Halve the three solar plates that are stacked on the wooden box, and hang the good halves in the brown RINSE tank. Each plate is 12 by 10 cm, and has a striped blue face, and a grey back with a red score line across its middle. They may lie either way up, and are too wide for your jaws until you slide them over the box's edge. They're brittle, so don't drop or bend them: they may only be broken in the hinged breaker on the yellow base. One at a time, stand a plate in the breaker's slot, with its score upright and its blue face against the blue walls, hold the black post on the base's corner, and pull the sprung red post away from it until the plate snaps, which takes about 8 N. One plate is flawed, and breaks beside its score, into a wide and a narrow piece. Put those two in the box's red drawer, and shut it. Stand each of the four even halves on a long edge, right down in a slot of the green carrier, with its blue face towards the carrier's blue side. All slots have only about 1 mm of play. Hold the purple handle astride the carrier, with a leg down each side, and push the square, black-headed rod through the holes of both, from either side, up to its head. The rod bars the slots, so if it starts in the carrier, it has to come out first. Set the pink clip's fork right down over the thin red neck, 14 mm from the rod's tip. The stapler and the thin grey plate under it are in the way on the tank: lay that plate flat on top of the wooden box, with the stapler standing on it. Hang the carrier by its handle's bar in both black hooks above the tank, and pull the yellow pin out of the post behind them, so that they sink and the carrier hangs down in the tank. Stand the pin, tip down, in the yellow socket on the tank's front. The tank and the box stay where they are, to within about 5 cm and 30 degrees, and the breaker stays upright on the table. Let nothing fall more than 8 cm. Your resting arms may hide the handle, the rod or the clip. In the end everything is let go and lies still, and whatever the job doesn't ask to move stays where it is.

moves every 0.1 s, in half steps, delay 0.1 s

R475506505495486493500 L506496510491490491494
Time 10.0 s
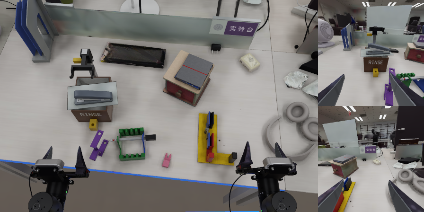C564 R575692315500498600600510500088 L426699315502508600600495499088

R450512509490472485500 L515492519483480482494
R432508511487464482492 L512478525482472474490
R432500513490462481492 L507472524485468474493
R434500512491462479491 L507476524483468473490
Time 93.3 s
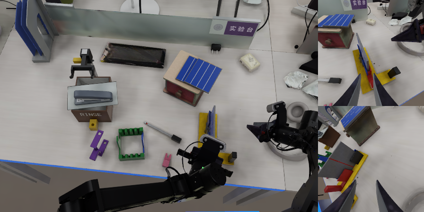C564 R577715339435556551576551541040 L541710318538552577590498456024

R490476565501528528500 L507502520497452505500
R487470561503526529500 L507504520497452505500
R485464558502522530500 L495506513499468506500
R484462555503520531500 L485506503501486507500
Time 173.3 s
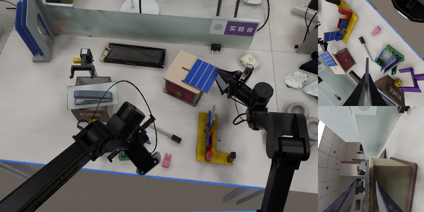C564 R552708390430498571497600500040 L486691318531590532426544448005

L476534498499536531496
L478542502499536531496
L480546503499534531496
L480550503499534531496
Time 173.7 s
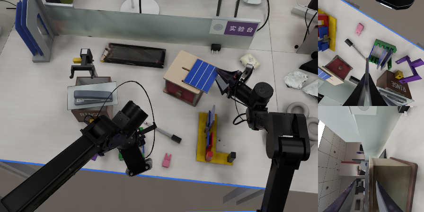C564 R552708390430498571497600500040 L480698318516595526409525468005

L480554503499534531496
L483554502498532529496
L487548502499526522496
L492538502500520516496
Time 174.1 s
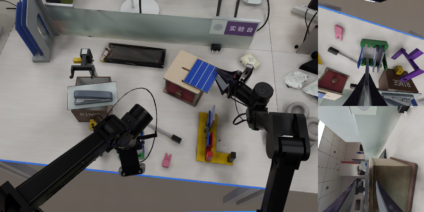C564 R552708390430498571497600500040 L475707320502597525401506485005

L499530502500512509496
L503528499498508504496
L504526497497506501496
L504522497
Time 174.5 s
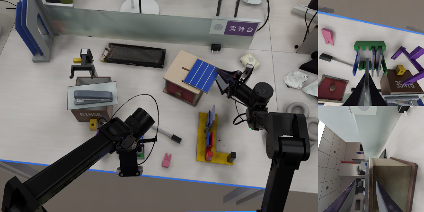C564 R552708390430498571497600500040 L474713320498597525400501491005

L504520497
L504520497
L504520497
L504516497
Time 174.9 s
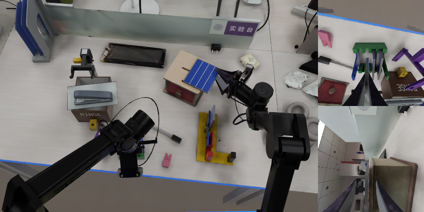C564 R552708390430498571497600500040 L474716320498597525400500492005

L502510496
L502508496
L503506495
L503504495
